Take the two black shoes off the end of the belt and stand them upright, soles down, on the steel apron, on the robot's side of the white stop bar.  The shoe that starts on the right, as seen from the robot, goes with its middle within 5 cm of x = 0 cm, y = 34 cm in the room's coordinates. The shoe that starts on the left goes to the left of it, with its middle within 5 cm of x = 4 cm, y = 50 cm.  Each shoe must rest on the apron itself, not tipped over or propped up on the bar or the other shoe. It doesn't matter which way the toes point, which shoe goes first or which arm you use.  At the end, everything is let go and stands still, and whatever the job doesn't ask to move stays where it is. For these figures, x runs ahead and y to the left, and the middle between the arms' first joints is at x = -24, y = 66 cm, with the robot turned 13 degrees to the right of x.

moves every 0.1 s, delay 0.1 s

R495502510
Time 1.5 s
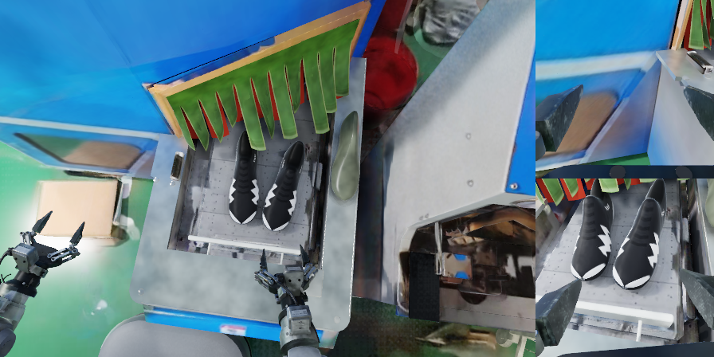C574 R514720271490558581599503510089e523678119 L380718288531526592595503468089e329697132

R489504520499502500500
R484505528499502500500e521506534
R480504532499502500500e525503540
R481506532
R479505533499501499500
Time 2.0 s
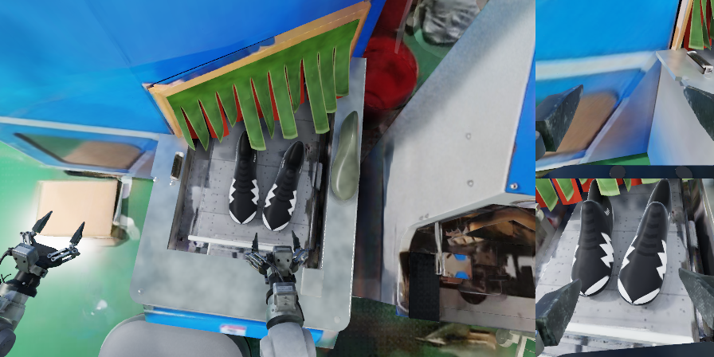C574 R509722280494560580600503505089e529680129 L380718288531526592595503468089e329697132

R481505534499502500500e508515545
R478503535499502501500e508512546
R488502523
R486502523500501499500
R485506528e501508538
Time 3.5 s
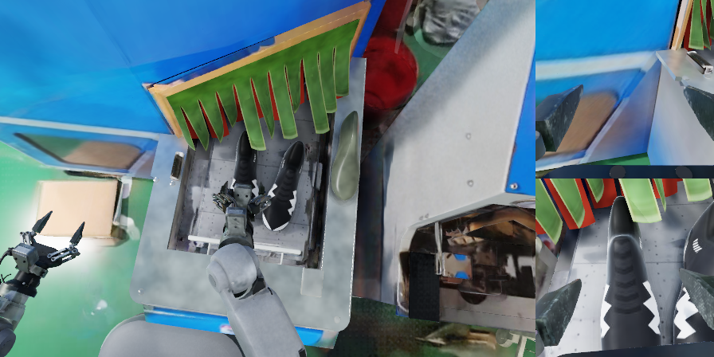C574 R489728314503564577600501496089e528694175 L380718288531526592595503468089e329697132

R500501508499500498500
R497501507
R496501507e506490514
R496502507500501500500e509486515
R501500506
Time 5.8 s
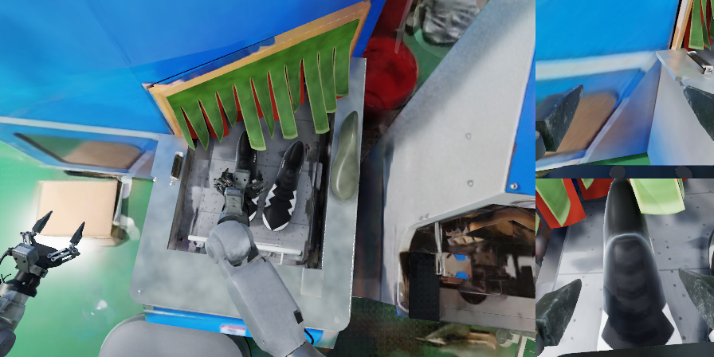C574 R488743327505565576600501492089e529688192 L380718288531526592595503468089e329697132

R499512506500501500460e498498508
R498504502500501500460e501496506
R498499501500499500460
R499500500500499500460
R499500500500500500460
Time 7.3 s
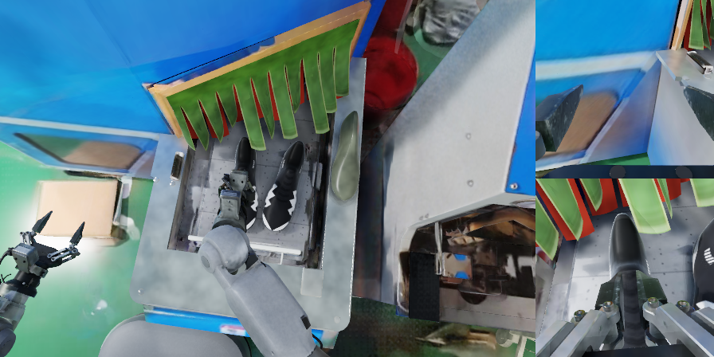C574 R487729322506565576600501491007e535680192 L380718288531526592595503468089e329697132

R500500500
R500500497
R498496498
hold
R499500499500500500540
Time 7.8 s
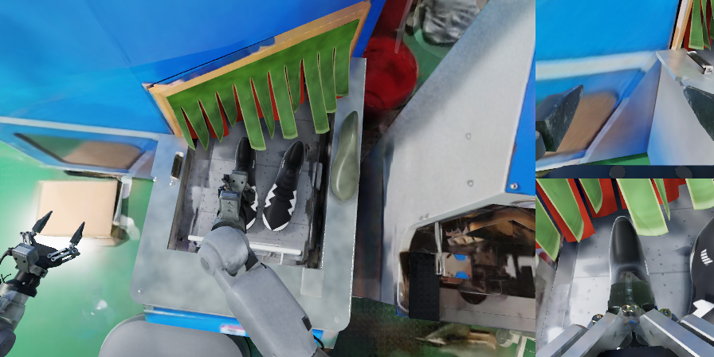C574 R487728322506565576600501491000e536679191 L380718288531526592595503468089e329697132

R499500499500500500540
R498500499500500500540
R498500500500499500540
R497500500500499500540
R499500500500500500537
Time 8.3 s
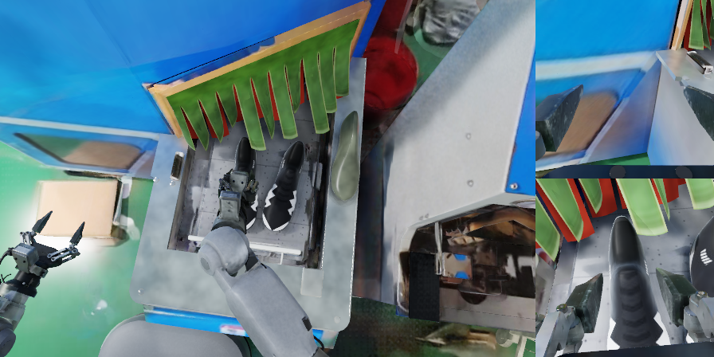C574 R487728321506565576600501491059e536679191 L380718288531526592595503468089e329697132

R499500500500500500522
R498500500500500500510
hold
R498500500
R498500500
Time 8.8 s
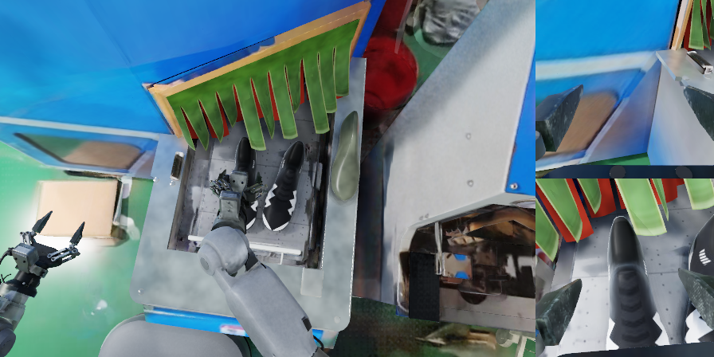C574 R488728321507565576600501490088e536680191 L380718288531526592595503468089e329697132

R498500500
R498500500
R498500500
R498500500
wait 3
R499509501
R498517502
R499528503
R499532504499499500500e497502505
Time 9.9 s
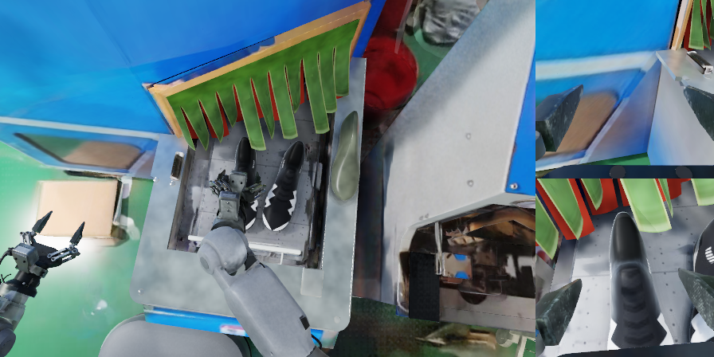C574 R487732323506564576600501491088e535681192 L380718288531526592595503468089e329697132

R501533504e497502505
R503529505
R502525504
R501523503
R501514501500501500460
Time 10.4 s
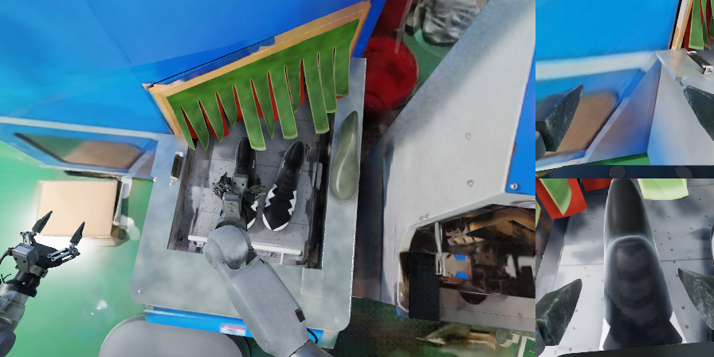C574 R486746325506565576600501492088e532683194 L380718288531526592595503468089e329697132

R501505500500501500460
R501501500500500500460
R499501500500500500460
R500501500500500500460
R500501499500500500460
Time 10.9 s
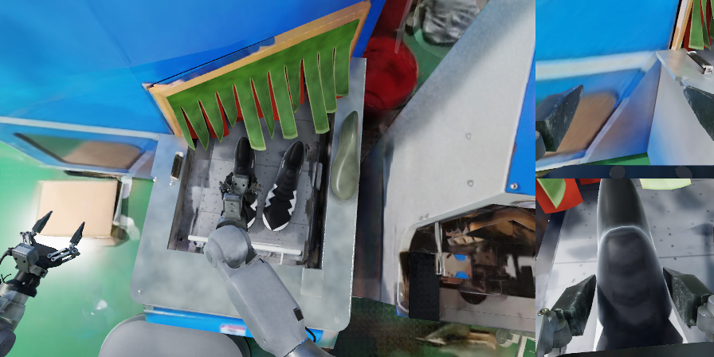C574 R487748325506565576600501491064e532684194 L380718288531526592595503468089e329697132

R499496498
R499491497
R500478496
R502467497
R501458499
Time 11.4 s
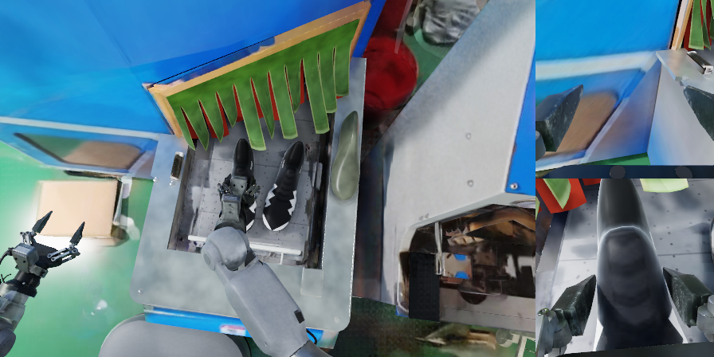C574 R486744323506566575600501491064e533683193 L380718288531526592595503468089e329697132

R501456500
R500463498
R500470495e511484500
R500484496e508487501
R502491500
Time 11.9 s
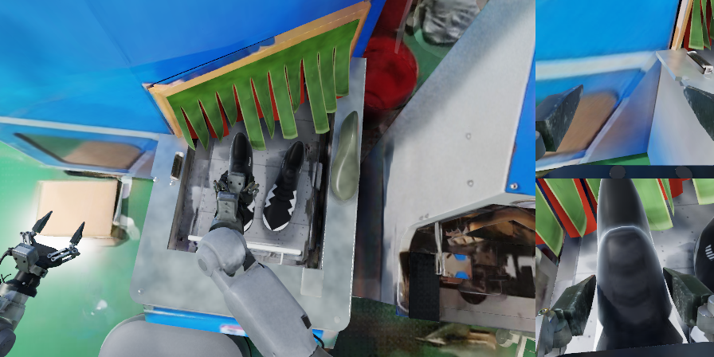C574 R486729321506566575600501491064e537678193 L380718288531526592595503468089e329697132

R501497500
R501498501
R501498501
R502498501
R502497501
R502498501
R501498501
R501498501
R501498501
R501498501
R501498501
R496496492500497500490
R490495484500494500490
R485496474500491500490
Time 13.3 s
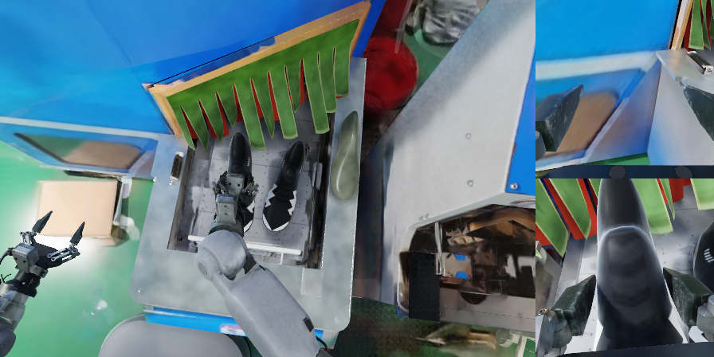C574 R485727319504565576600501494064e539675191 L380718288531526592595503468089e329697132

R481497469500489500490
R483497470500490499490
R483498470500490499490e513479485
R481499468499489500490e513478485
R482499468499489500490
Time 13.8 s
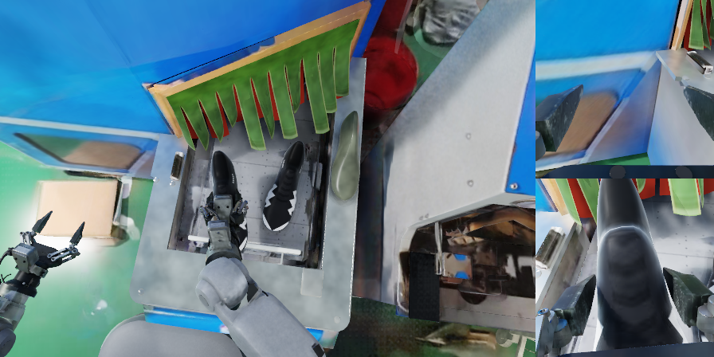C574 R475725305490565576599501513064e545667183 L380718288531526592595503468089e329697132

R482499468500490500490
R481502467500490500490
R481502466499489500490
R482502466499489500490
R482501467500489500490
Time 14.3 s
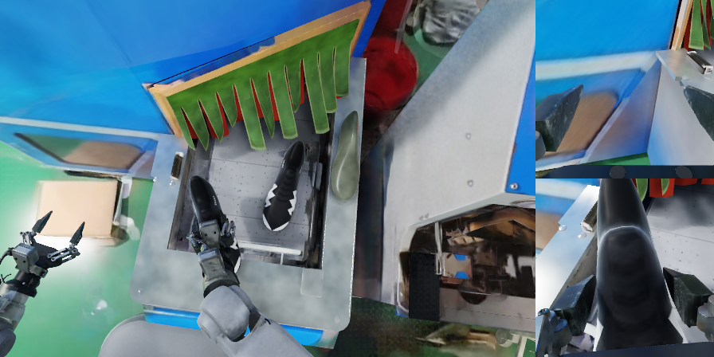C574 R466724291477565573595501530064e549659176 L380718288531526592595503468089e329697132

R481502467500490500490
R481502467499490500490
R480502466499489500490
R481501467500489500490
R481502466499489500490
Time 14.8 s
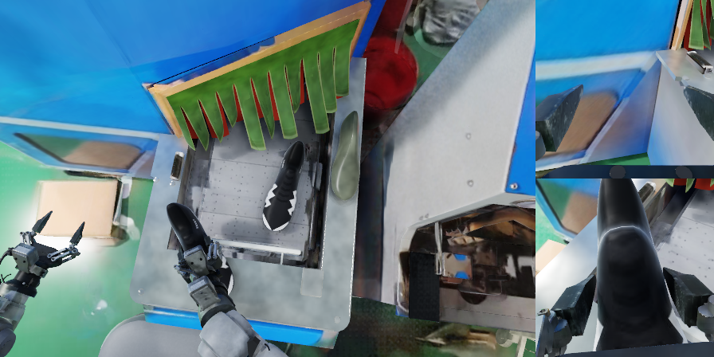C574 R455724274462564567587500550064e552651169 L380718288531526592595503468089e329697132

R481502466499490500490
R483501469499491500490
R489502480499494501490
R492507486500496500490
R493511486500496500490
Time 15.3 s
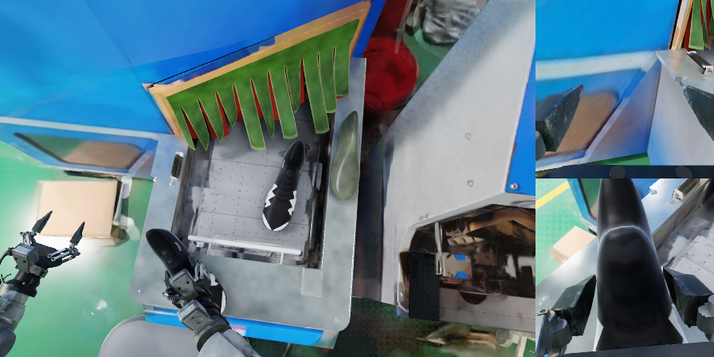C574 R447725261452564560578500563064e553646166 L380718288531526592595503468089e329697132

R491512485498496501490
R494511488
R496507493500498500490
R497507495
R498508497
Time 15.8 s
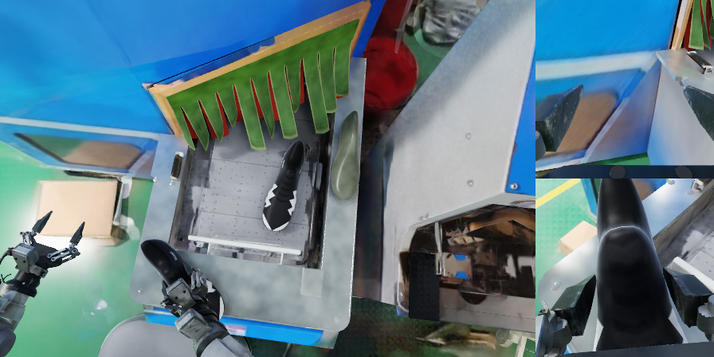C574 R444729256449564557575500567064e553647165 L380718288531526592595503468089e329697132

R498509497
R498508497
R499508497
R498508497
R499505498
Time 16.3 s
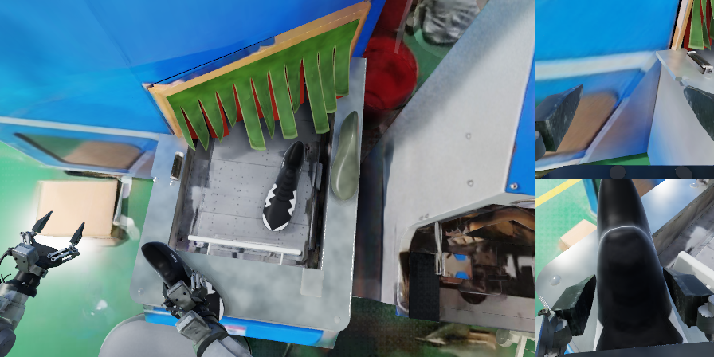C574 R443732255449564557574500567064e553649166 L380718288531526592595503468089e329697132

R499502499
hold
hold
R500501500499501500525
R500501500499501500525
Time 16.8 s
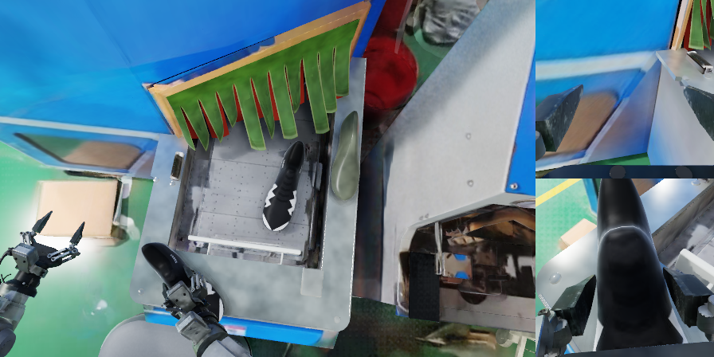C574 R443733255449564557575500567065e552650166 L380718288531526592595503468089e329697132

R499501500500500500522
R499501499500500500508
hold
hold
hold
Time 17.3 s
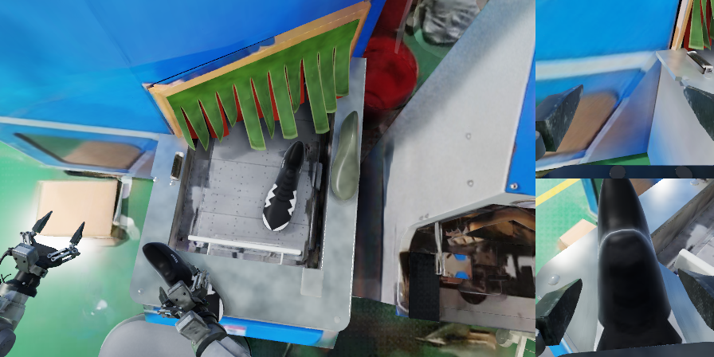C574 R443733255449564557575500566088e553649166 L380718288531526592595503468089e329697132

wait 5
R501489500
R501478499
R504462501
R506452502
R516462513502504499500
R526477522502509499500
